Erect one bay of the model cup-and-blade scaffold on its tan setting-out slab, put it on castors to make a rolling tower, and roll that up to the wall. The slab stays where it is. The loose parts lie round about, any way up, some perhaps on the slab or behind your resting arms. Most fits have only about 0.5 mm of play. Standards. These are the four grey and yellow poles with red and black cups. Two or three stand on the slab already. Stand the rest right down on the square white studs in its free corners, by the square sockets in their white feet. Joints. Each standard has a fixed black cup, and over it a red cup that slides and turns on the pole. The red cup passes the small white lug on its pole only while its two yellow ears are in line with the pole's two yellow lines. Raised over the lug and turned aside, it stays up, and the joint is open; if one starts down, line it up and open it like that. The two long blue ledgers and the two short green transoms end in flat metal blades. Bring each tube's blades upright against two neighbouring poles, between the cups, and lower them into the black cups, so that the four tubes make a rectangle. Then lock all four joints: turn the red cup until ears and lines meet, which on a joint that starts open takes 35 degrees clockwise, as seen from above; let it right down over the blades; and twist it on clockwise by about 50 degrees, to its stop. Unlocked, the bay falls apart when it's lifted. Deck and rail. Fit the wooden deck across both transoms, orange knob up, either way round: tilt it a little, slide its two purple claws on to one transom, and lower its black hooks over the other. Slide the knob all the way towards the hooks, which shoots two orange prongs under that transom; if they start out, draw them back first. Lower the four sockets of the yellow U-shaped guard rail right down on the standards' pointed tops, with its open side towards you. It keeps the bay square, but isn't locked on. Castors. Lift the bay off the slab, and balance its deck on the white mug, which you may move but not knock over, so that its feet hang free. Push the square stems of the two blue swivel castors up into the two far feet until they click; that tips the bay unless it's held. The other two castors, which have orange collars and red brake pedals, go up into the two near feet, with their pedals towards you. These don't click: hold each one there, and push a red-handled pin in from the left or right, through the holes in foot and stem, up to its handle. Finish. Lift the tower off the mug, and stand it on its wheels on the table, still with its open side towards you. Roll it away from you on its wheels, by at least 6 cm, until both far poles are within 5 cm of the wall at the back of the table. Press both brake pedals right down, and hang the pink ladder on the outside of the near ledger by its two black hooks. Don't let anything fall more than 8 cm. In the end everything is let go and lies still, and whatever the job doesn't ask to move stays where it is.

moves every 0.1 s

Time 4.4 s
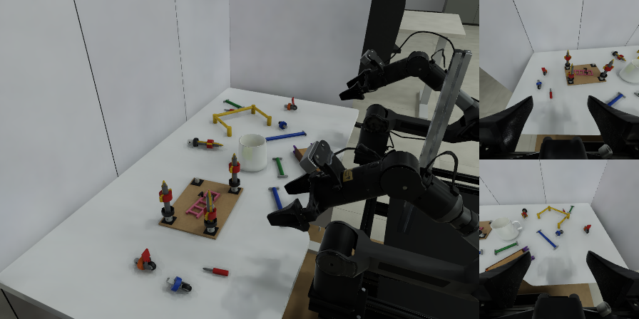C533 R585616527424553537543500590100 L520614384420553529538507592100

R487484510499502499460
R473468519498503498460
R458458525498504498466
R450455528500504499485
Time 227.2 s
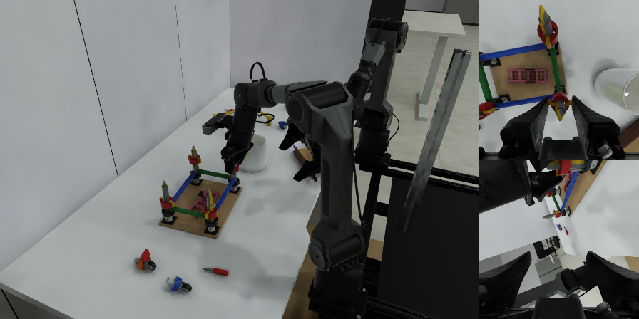C533 R530624432429536439540591508099 L496640454481598509545500589042

L500500500500500500495
L500500500500500500506
L500500500500507500500
L500500500500514500500
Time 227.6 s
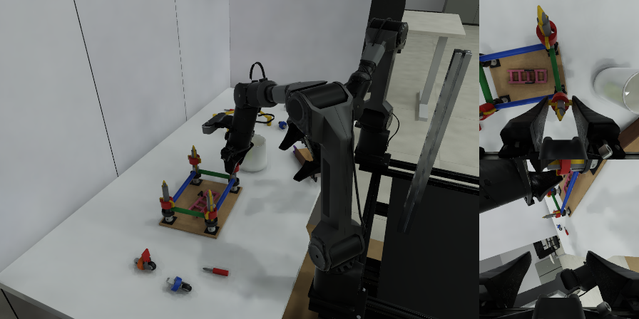C533 R530624432429536439540591508099 L496640454481598509547501588041

L501500500500519501500
L501500501500521501500
L501500500500521501500
L501500500500522500500
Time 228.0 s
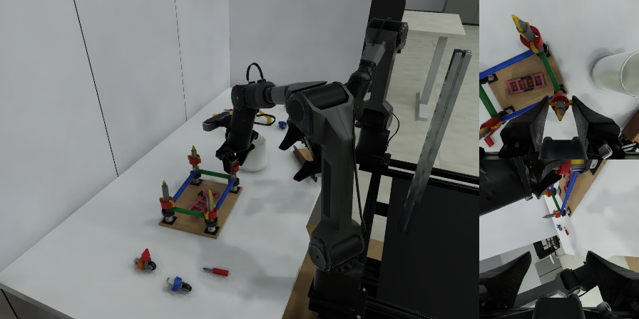C533 R530624432429536439540591508099 L496640454484598514567501574041

L501500500500522500500
L502500500500522501500
L502500500500521501500
L502500500500521501500
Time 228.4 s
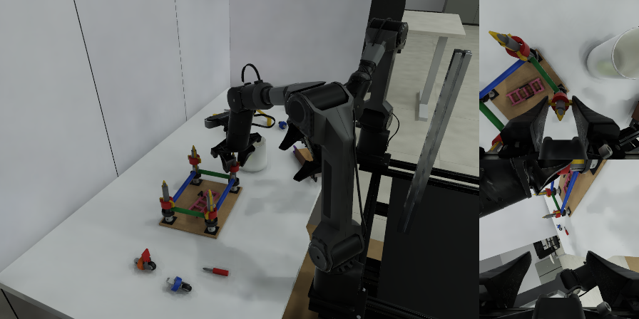C533 R530624432429536439540591508099 L496640454488598517583501556042

L501505500500514500500
L501509500500508500500
L501511500
L501510500
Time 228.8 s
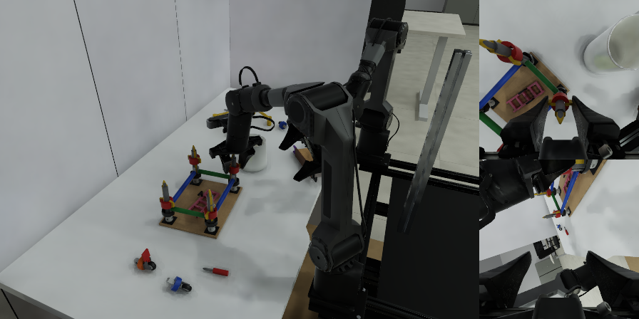C533 R530624432429536439540591508099 L496642454489598519588501548042

L501510500
L500512500
L500513500
L500514500
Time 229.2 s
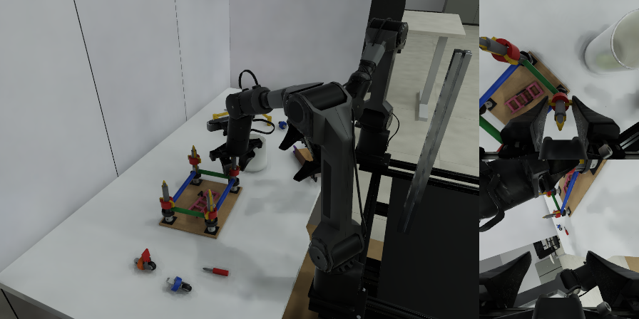C533 R530624432429536439540591508099 L496644454489598519588501547042

L501511500
L501508500
L501506500
L501505500
L501505500
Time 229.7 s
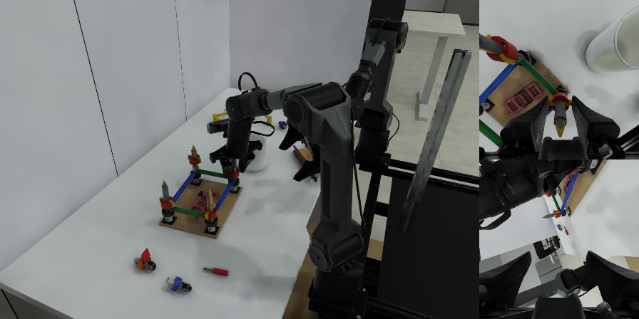C533 R530624432429536439540591508099 L496645454489598519588501547042

L501505500
L501503500
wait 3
L500501500
L500502500
L500502500500508500500
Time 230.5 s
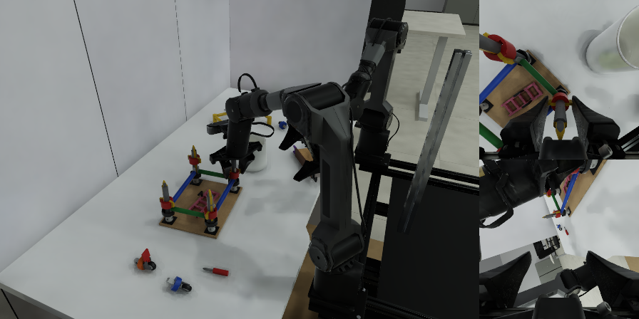C533 R530624432429536439540591508099 L496646454489598519588501547042

L500502500500516501500
L501502501500522501500
L501501501500523501500
L501501501500524500500
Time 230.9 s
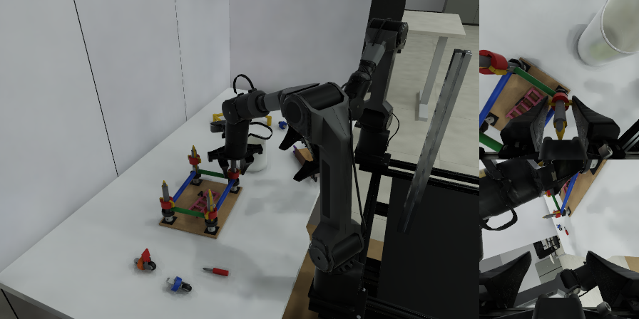C533 R530624432429536439540591508099 L496646454492597521596501529042

L500501501500524500500
L501501501500524500500
L501501501499524500500
L501502501499524500500
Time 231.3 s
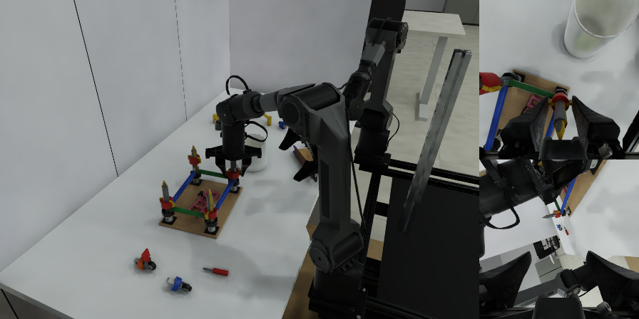C533 R530624432429536439540591508099 L496646454499597523600501499042

L501501500499524500500
L501501500500525500500
L501501500500525500500
L501501500499525500500
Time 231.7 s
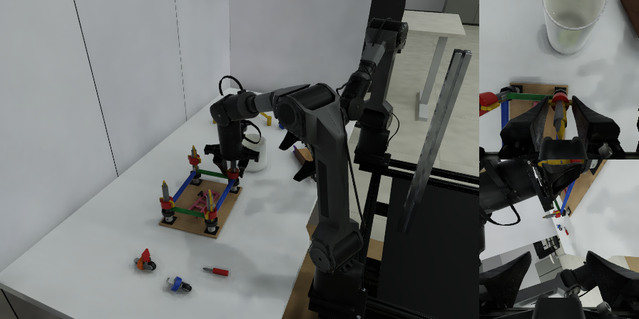C533 R530624432429536439540591508099 L496646454505597523596501472042

L501501500499524500500
L501502500499516500500
L501501500500509500500
hold
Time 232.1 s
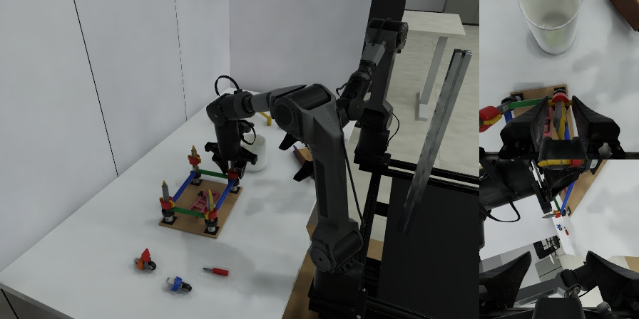C533 R530624432429536439540591508099 L496646454509597522590502456042

hold
hold
hold
L500501500499500499515
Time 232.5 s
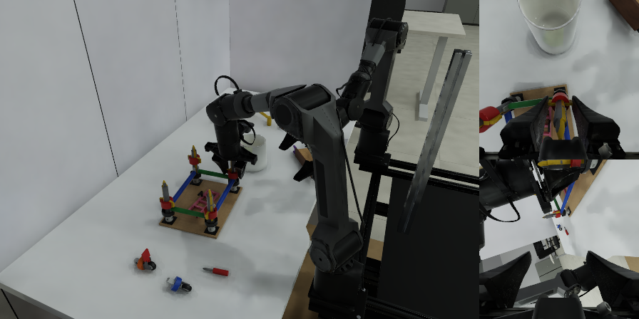C533 R530624432429536439540591508099 L496646454509597522590501456044

L500501501499500499515
L500500500499500500509
L499496501
L499496501
L499497501
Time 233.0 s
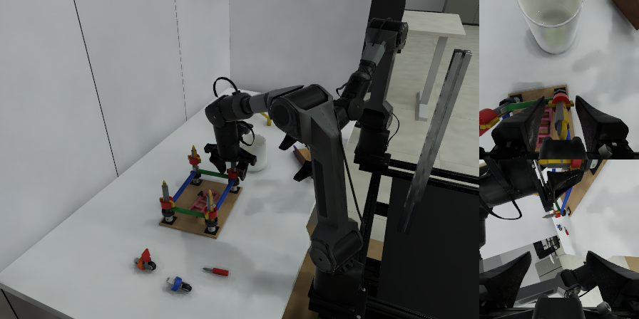C533 R530624432429536439540591508099 L496647454510597521590501456055

L493491488501499501500
L487485476500497501500
L487485474500497501500
L490474482501490500500
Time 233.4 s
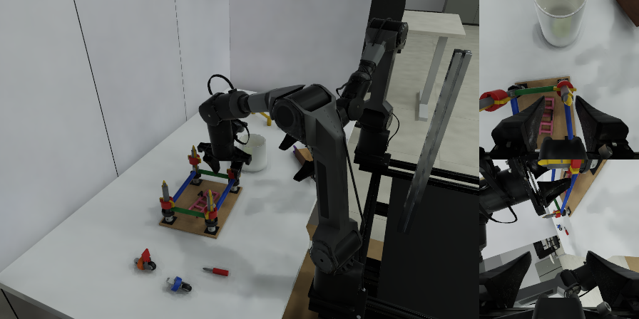C533 R530624432429536439540591508099 L492643449508597523592502460055

L493464492502484500500
L494457499503478501500
L493454504504475502500
L492461505504475502500
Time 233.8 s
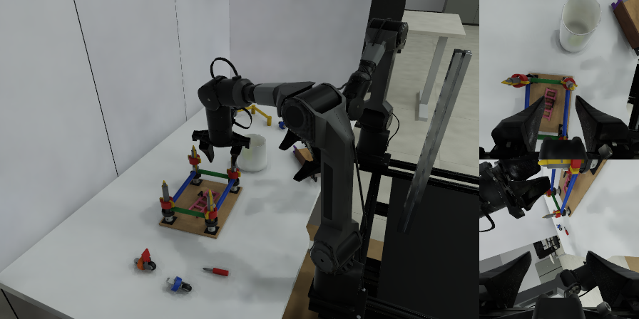C533 R530624432429536439540591508099 L490632449503597526598503479055

L493468506504475501500
L493475506504475501500
L493479506504475502500
L493484506504475502500
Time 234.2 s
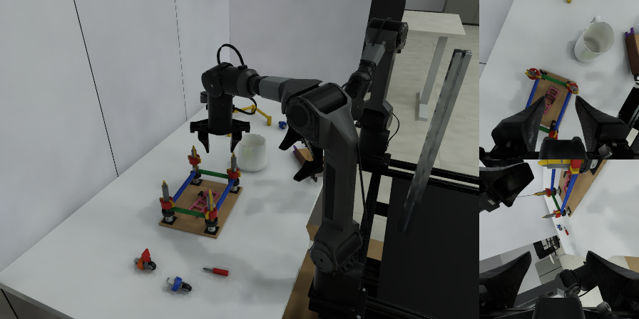C533 R530624432429536439540591508099 L488624451494596528599504510055

L492486507504474503500
L490488509505474503500
L489490509506474504500
L488492509506475504500
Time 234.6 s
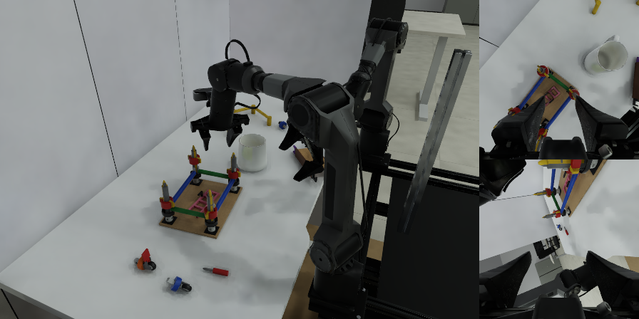C533 R530624432429536439540591508099 L485622453485595527592504538055

L488494510506475504500
L489497510506474504500
L489500510506474504500
L488504510506474503500
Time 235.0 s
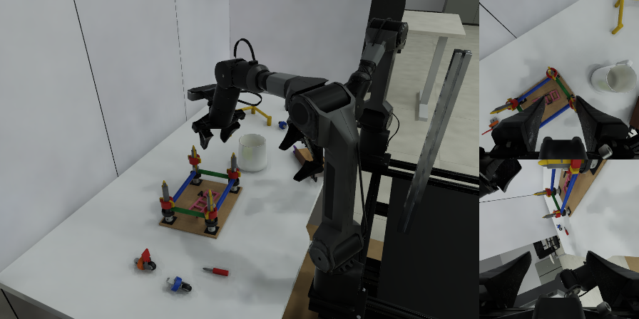C533 R530624432429536439540591508099 L483622455475594525579505560055

L488508510505475503500
L489514510505475503500
L490518510505475503500
L490524509505475503500
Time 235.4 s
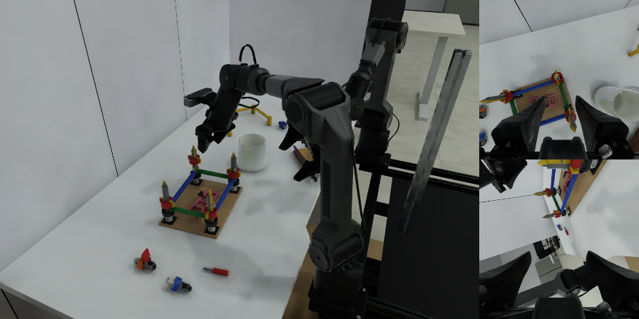C533 R530624432429536439540591508099 L479626458465592519556504583055

L490530509504475502500
L487531509504479502500
L485527508503483502500
L485521507503487502500
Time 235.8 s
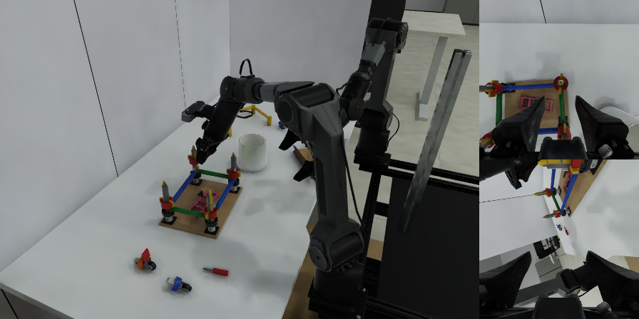C533 R530624432429536439540591508099 L476636459460591512534502594055

L489513506502492502500
L488506507503496502500
L487501508503499503500
L486499507502500503500
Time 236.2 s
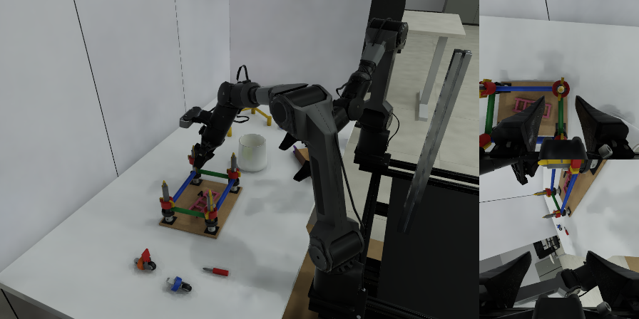C533 R530624432429536439540591508099 L474640461459591510529502596055

L487499506
L487500505
L487500505
L488500505
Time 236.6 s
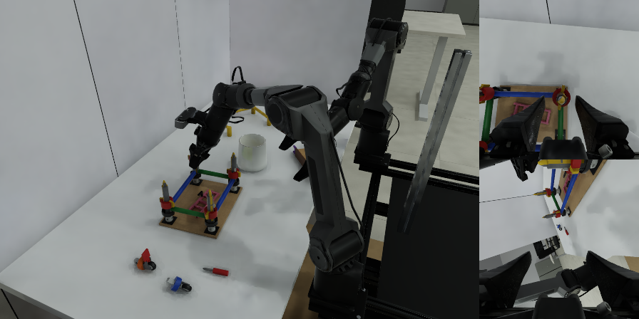C533 R530624432429536439540591508099 L470640462458590510527502596055

L490499504
L493499504
L496498503
L497498503
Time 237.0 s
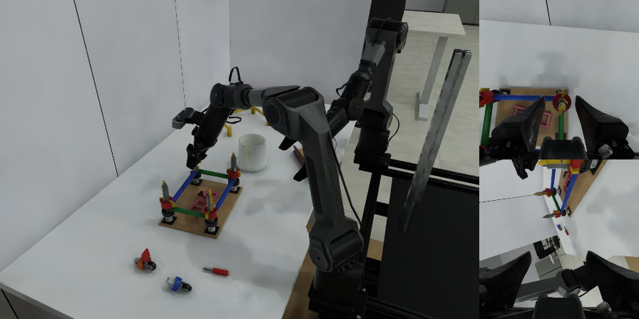C533 R530624432429536439540591508099 L468641462458590510528502596055

L497498503
L497498503
L498498502
L498499502
hold
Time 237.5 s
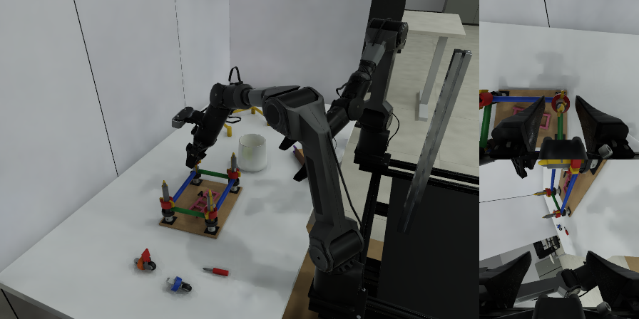C533 R530624432429536439540591508099 L468640463457590511528501596055

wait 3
L501499500501499500500
L501499501
L501499501501499500495
L502499500500499500495
L502499500500499500492
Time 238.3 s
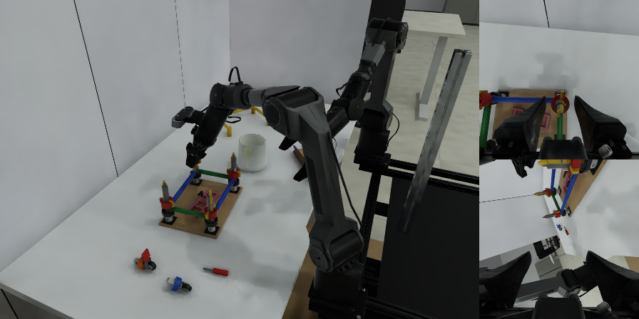C533 R530624432429536439540591508099 L468640463457590512528501596050

L502499500501499500492
L502499500501500500492
L502500500500500500492
L502500500500500500492
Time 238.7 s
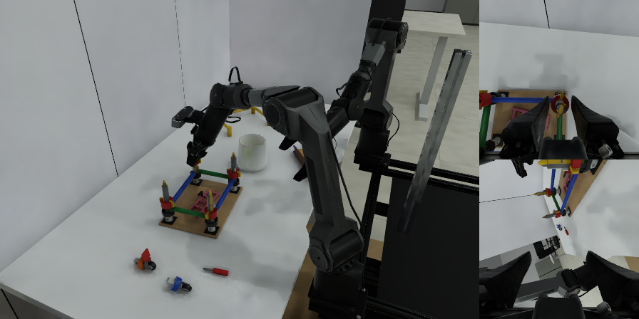C533 R530624432429536439540591508099 L468640463457589512528501596038

L502500500500500500492
L502500499500500500492
L501500499500500500492
L501500499500500500492
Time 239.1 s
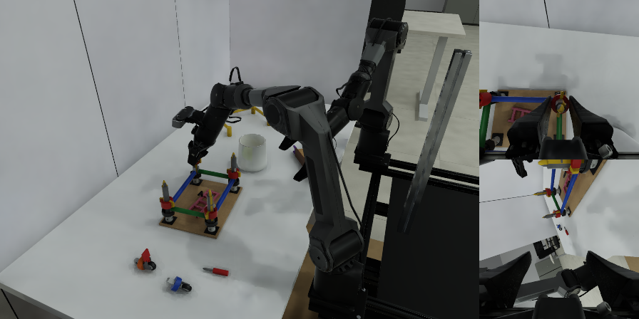C533 R530624432429536439540591508099 L468640463457589512528500596031

L501500500500500500495
L500500500500500500495
L500500500500507500506
L500500500499514500500
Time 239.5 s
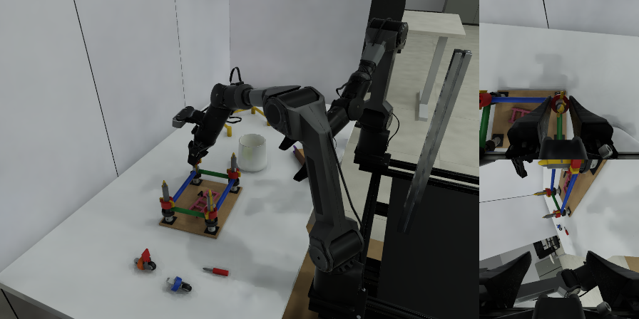C533 R530624432429536439540591508099 L468640463457589513531501595031

L499500500499519500500
L500500500500521500500
L500500500500521500500
L500501500500521500500
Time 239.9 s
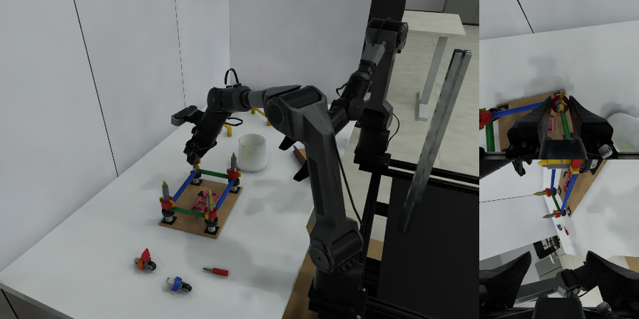C533 R530624432429536439540591508099 L468640463461589523553502585031

L500501500500521499500
L500500500500521499500
L500500500500521500500
L500500500499521500500
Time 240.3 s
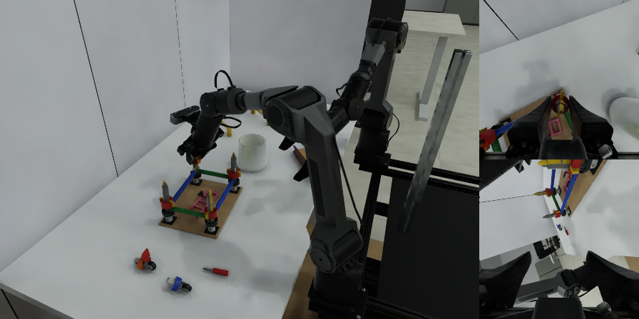C533 R530624432429536439540591508099 L468640464468589531571502570031

L500505500500514500500
L499508500500507499500
L499511500
L498509499
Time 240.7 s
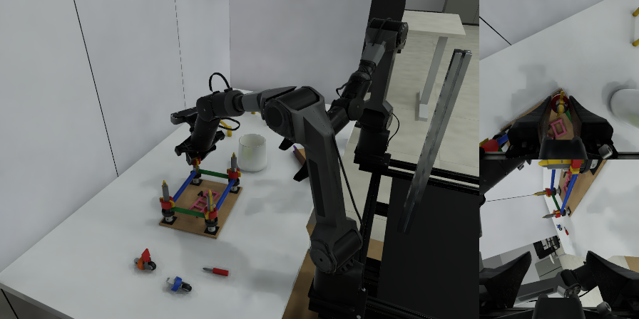C533 R530624432429536439540591508099 L469641463470589534578502563031

L498511499
L498513500
L498515500
L498514500
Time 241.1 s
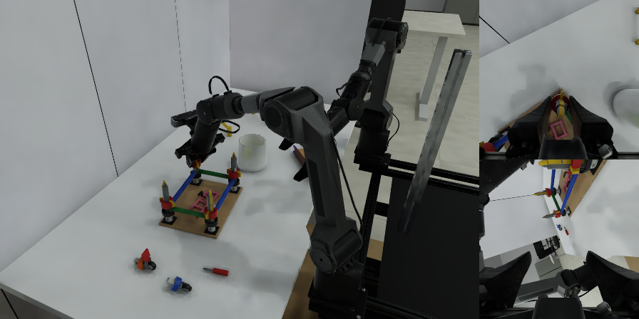C533 R530624432429536439540591508099 L468643463470589534578502563031

L498511499
L498508499
L499507499
L499506500
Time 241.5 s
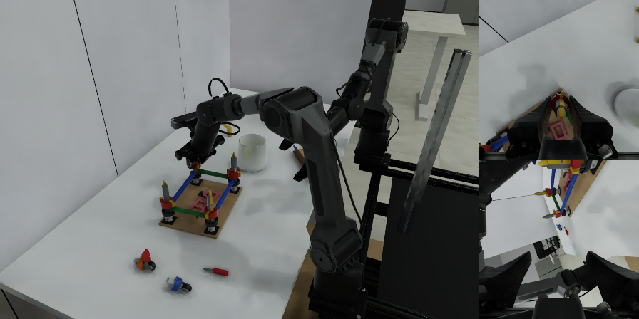C533 R530624432429536439540591508099 L468644463470589534578502563031

L499506500
L499505500
L499504500
hold
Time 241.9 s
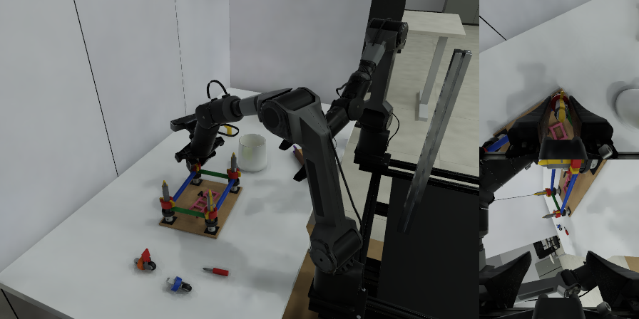C533 R530624432429536439540591508099 L468646463471590534578501563031

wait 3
L500501500
L500502500
L500501500500508500500
L500501500500516500500
L501501501499522501500
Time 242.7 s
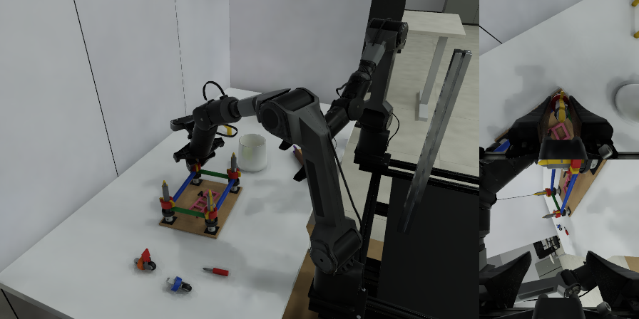C533 R530624432429536439540591508099 L468646463475590537583501555031

L501501501499525501500
L502501501498525500500
L502501501498525500500
L502501501499525500500
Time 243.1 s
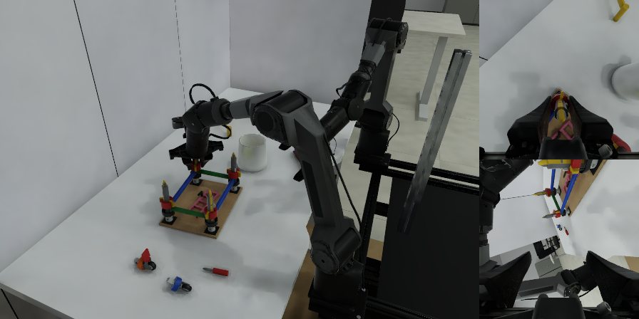C533 R530624432429536439540591508099 L469646464486590542595501531031

L502501501499526501500
L502501501499526501500
L502501501499526500500
L502501500499525500500
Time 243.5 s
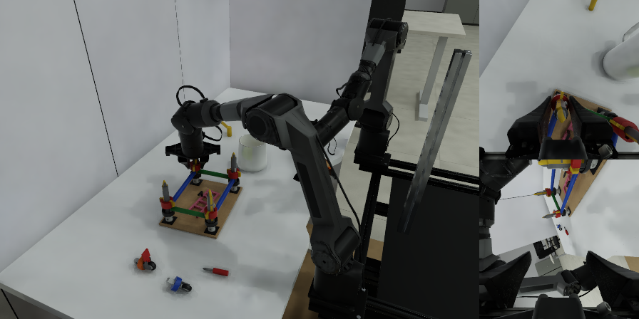C533 R530624432429536439540591508099 L469646464498590543600501502031

L502501500499525500500
L502501500499525501500
L502501500499526501500
L502501500499518500500
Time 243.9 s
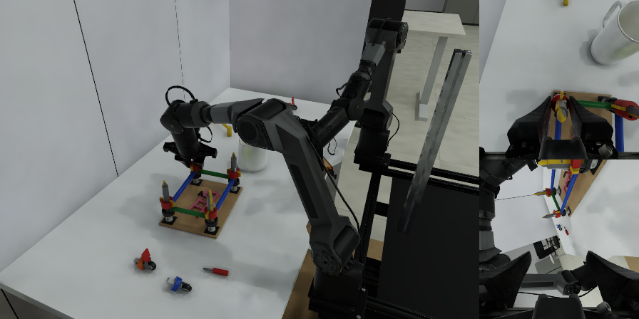C533 R530624432429536439540591508099 L469646463509590542598501478031

L502501500499509500500
L501501500500503500500
hold
hold
hold
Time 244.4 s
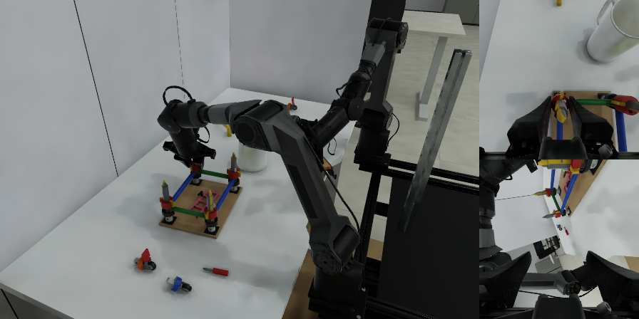C533 R530624432429536439540591508099 L469646463512590541596501471031

R503503500507495503491 L500501500500501500525
R506507501513491506491 L500501500500501500525
R509509501519488508491 L500500500500500500515
R509509503521487509495 L500498501
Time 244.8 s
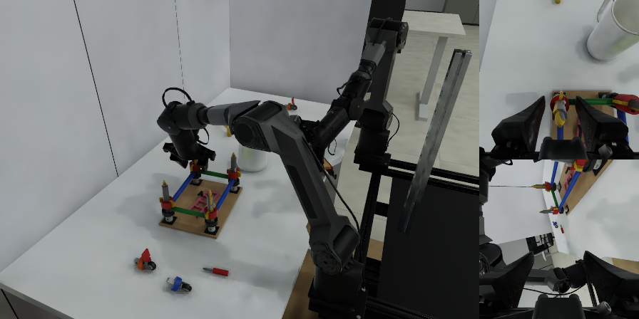C533 R532626431433540438536591520089 L469647463512590541595501470055

R509509505521487509500 L500497501
R508509505521486509500 L500498500
R508509506521486509500 L500498500
R508510507521486509500 L500498500
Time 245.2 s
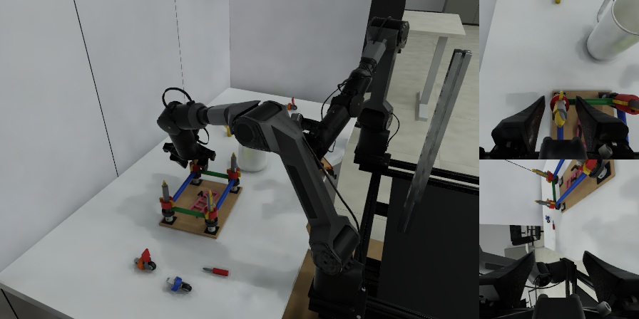C533 R536630433440550438521585548087 L469647463512590541595501470055

R508509507520485509500 L500498500
R508508508520485509500 L500498500
R508508509520485509500
R508508509520485509500
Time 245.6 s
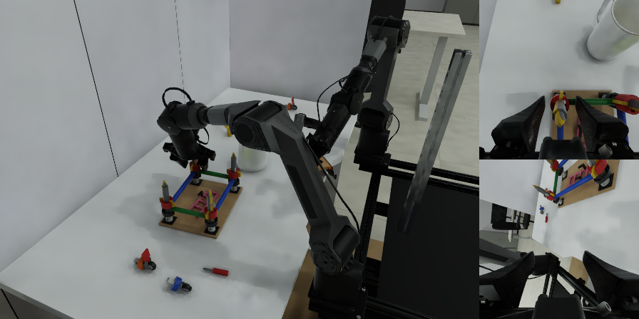C533 R540633435446558439503574568087 L469647463512590541595501470055

R507508510519485509500
R507508511519484509500
R507507512519484509500
R507507512519483508500
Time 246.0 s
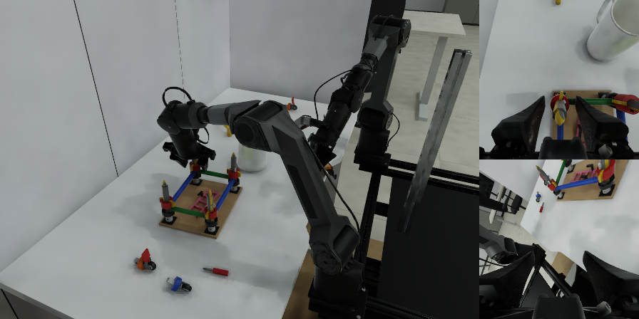C533 R543636438451566443484557580087 L469646463512590541595501470055

R507507513519483508500
R506507514519483508500
R506505514518484507500
R506505514517484507500
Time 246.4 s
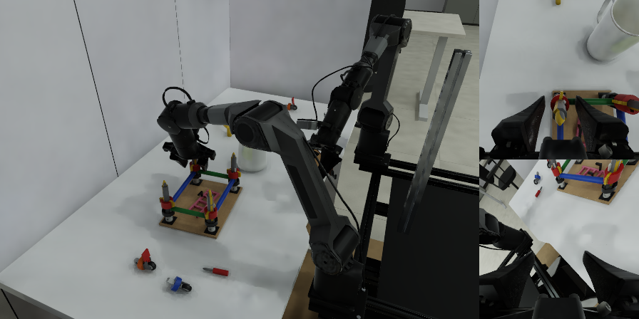C533 R545639442456573448466540585087 L469646463512590541595501470055

R505504515518483507500
R504503516518482508500
R504503517518482507500
R504502517517482507500
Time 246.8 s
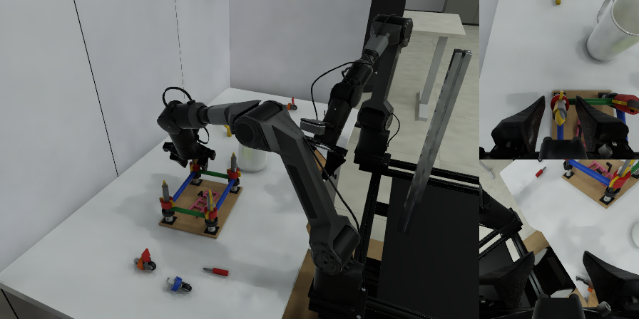C533 R548641447461580455447520582087 L469646463512590541596501470055

R504502517517482506500
R504502518517482506500
R504502519517481506500
R503501520517481506500
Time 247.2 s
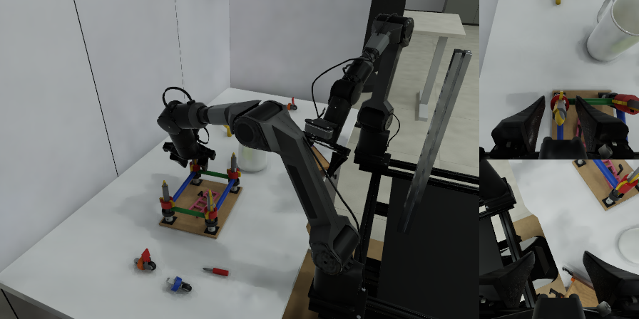C533 R550643454466587464428500569087 L469646463512590541596501470055

R503501520517481505500
R504501521517482504500
R504500522517481504500
R503499523517481503500
